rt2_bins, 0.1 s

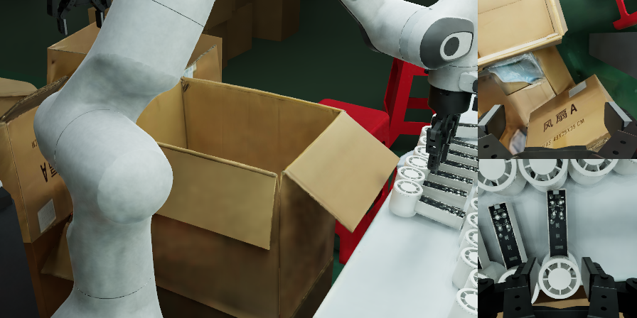R 663 -431 146, 0 0 -100, -98 -20 0, 39. L 325 302 318, -1 1 -100, -100 0 1, 85. Camera -314 -893 688, 60 64 -48, 73 -69 0

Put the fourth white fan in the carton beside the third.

0 129 125 128 127 128 130 139 128 128 128 128 128 128 0
